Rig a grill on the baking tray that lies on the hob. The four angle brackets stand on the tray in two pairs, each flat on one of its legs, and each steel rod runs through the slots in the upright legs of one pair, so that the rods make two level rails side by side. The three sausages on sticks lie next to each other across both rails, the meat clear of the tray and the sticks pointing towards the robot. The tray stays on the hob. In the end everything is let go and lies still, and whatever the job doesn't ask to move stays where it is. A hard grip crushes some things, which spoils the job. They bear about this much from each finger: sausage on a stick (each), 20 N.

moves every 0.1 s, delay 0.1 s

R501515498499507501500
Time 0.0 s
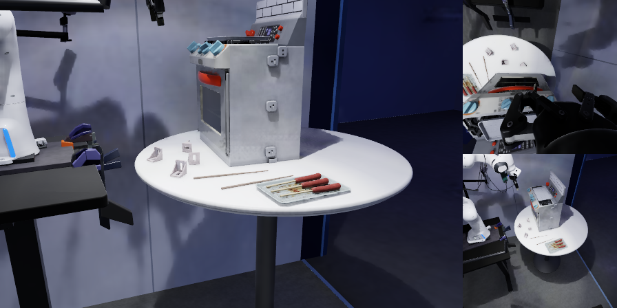C518 R439491571505597525460479589087e344410478

R502530496499515502500
R502530497499515502500
R505536492499518502500
R508537487498521502500
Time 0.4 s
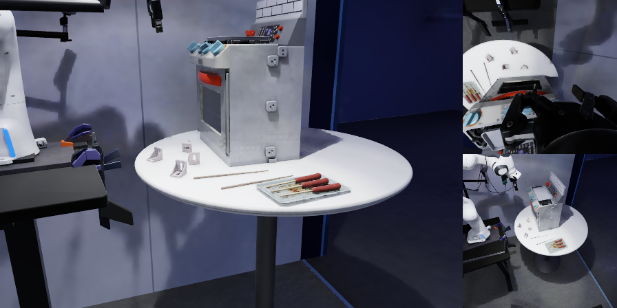C518 R438498570505597524470479593087e345410479

R509529487499518501500
R511531483499520501476
R512533480499522501476
R511527482499518501479
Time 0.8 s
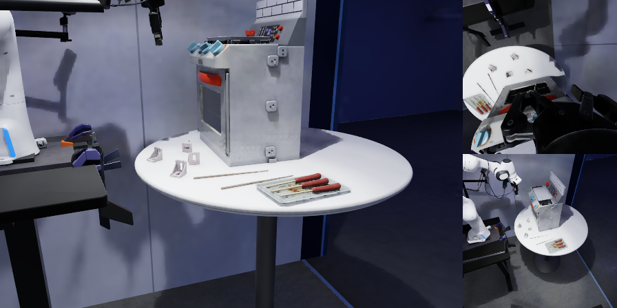C518 R441508565507597522491479597073e347410481

R512530479498519501490
R514532478499521501500
R512526481499519500500
R513529479499520501500
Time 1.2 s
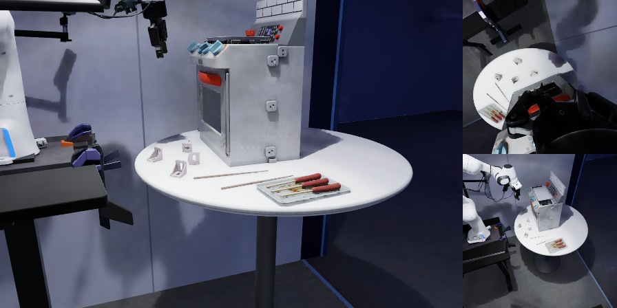C518 R444517559508598520509479597062e349410482

R514531476499522501500
R512526480499518500500
R514529478499519500500
R514532476500521501500
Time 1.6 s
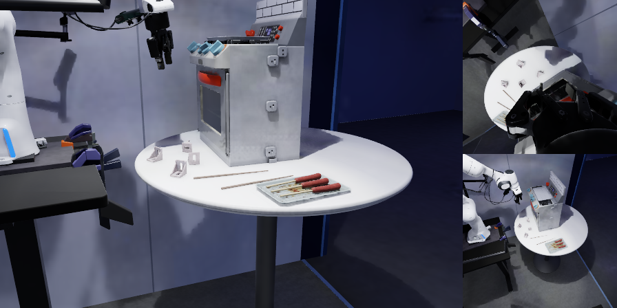C518 R447526553510598518527480594062e352410484

R513527480500518501500
R514530477500520501500
R515532477500521501500
R513527480500518500500
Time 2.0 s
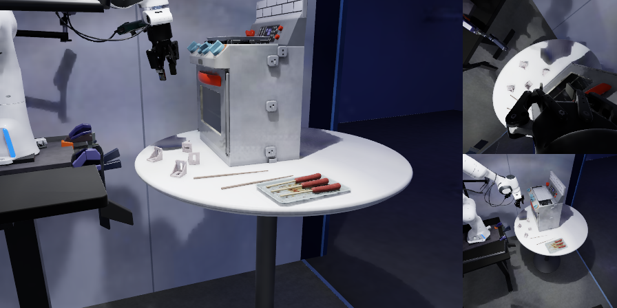C518 R450534547512598517545480587062e356410486

R513530478500519501500
R514533477501521501500
R513528480501518501500
R514531478501519501500
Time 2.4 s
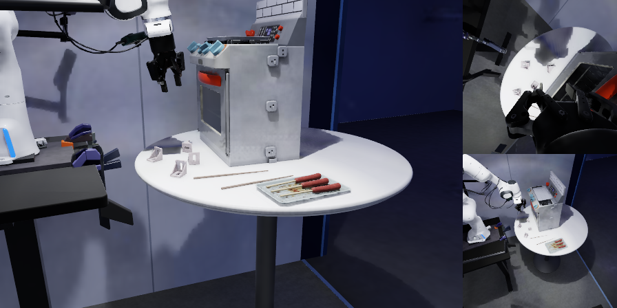C518 R453543540513598515561480577062e363410488

R515533477501521501500
R514528480501519501500
R515532478502520501500
R516534476502521501500
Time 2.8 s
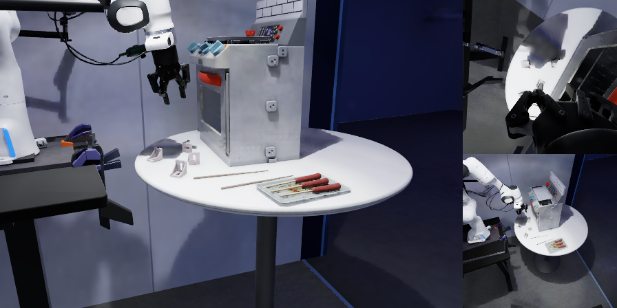C518 R457551535515598514574480564062e370412490

R514529479502518501500
R515533478503520501500
R516535477503521501500
R515530481503519501500
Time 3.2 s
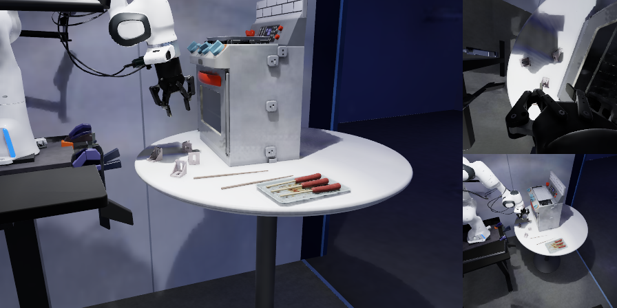C518 R460560528516598513585479549062e379415491

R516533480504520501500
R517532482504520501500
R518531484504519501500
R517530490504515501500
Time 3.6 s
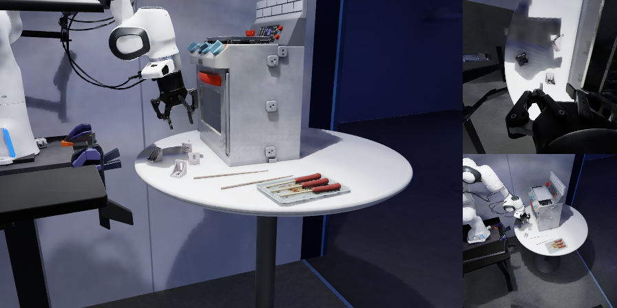C518 R463569521518598513592479532062e388418492

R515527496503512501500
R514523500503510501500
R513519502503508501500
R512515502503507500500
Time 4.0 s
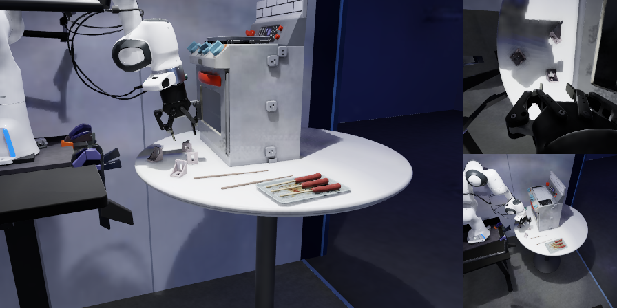C518 R465576519517598513595480523062e396422492

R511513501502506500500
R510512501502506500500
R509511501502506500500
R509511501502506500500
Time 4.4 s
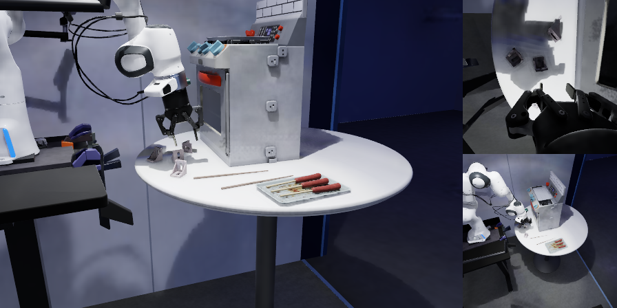C518 R466579519518598513596480520062e400425492

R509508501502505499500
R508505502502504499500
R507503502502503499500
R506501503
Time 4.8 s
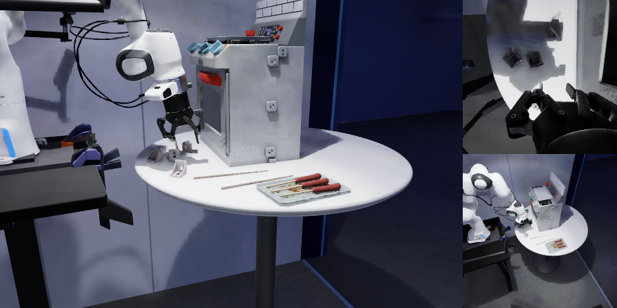C518 R467581518518597513596480518062e402426492

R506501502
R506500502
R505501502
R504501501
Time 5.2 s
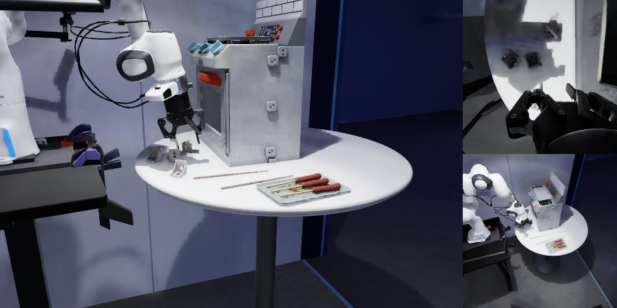C518 R468581519519597514596479516062e402427491

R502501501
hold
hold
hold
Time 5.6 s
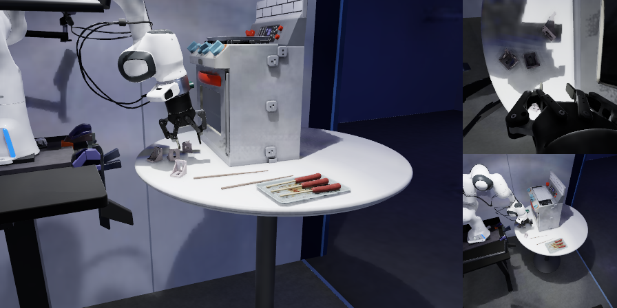C518 R468582519519597514597479515062e402427491

hold
R490485504499494504500
R481472508499489508500
R471474514502484512500
R468478515503483513500
R468486513504485512500
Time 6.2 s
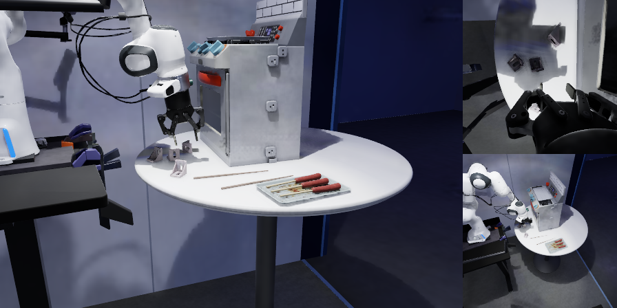C518 R463578523509598517596487524062e399424491

R475493506503489510500
R480500504504490509486
R484504503505491509486
R487506504506492508490
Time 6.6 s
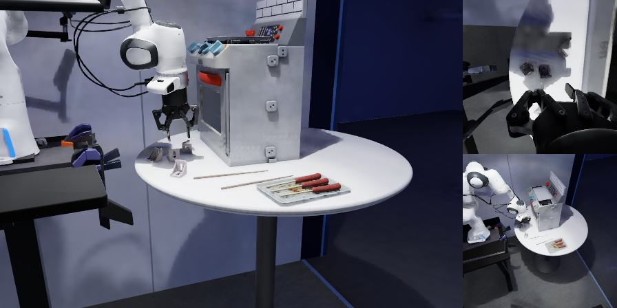C518 R458577526500598521595493532049e397423489

R490508504506493508500
R492508504505494507500
R494508504504494506500
R495508505504495506500
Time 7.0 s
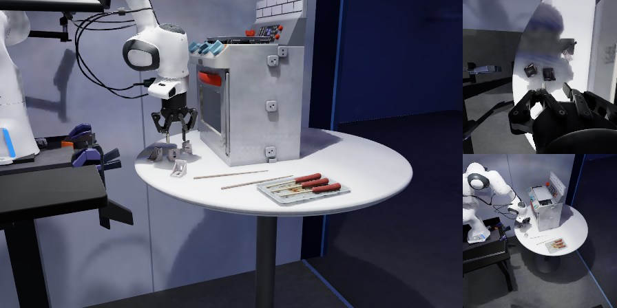C518 R456580527494597525593497535049e399424488

R495508505504495506500
R495508504504495505500
R495505503504496504500
R496503501503497504500
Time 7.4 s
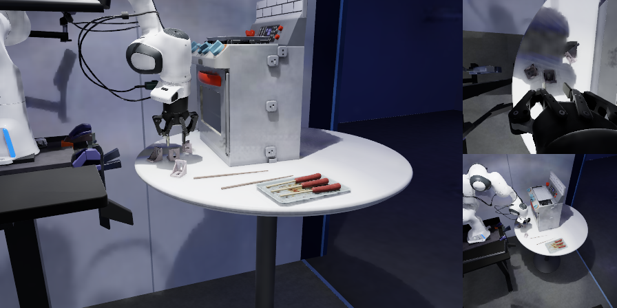C518 R456582528491596527593498537049e402426487

R496500501502497503500
R496499501502497503500
R496498501502497503500
R495499500501497503500
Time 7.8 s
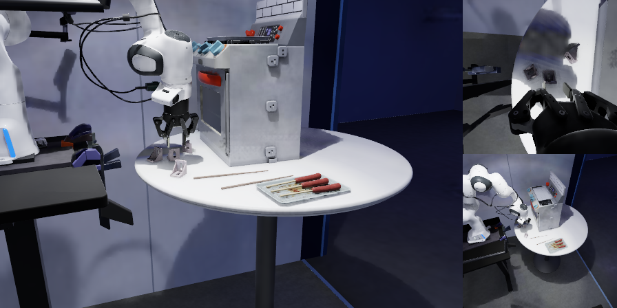C518 R455582528490596528593499538049e403426487

R497499499501498502500
R498499499
R499499498
hold
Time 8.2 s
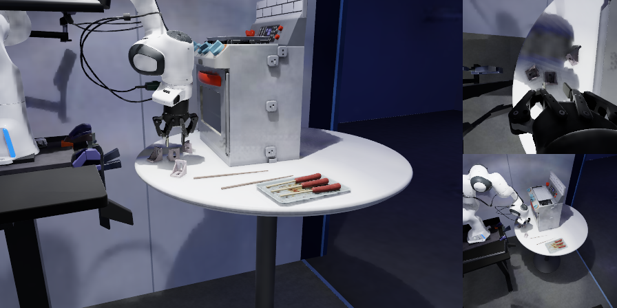C518 R455582528487595529592500540049e403426486

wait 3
R498508501
R497515504500499500500
R496521505
R497521506
